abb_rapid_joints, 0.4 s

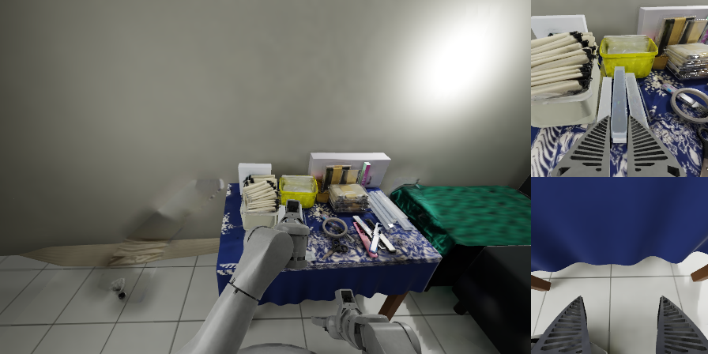R joints -68 1 0 -102 0 -55 1, 417 -217 -217, 49 2 -87, 0 -100 -3, 119. L joints 41 -8 33 -104 -29 60 46, 599 -73 62, 76 -11 -64, -15 -99 0, 27. Base. Camera 40 26 633, 85 -1 -53, -2 -100 0
T_ROB_R: MoveAbsJ [-68.5,1.1,0.2,-102.5,-0.2,-54.8,1.0], vmax, fine, tool0;
T_ROB_R: g_MoveTo 119.1;
T_ROB_L: MoveAbsJ [41.0,-8.1,32.7,-104.1,-28.8,59.8,46.2], vmax, fine, tool0;
T_ROB_L: g_MoveTo 27.1;
Set_base [0.0,0.0,0.0];

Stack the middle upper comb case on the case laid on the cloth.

T_ROB_L: MoveAbsJ [41.1,3.9,31.2,-113.5,-34.0,65.7,33.9], vmax, fine, tool0;
T_ROB_L: g_MoveTo 20.0;
